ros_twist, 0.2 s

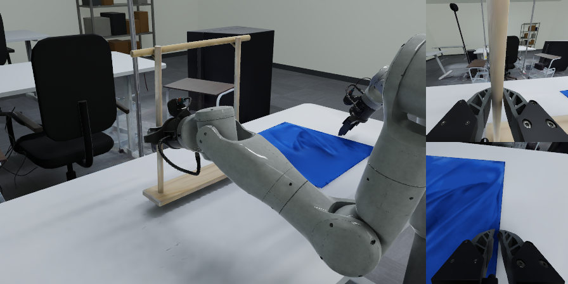R 486 -475 22, 54 7 -84, 13 -99 0, 11. L 588 289 193, 95 -6 -29, -8 -100 -5, 15. Camera -183 811 552, 67 -63 -38, -68 -73 0

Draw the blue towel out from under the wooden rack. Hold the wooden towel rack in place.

right_twist: {linear: {x: 0.000, y: 0.000, z: 0.002}, angular: {x: 0.00, y: 0.00, z: 0.00}}
right_gripper: {position: 0.025}
left_twist: {linear: {x: 0.002, y: 0.000, z: -0.051}, angular: {x: 0.00, y: 0.00, z: 0.00}}
left_gripper: {position: 0.000}
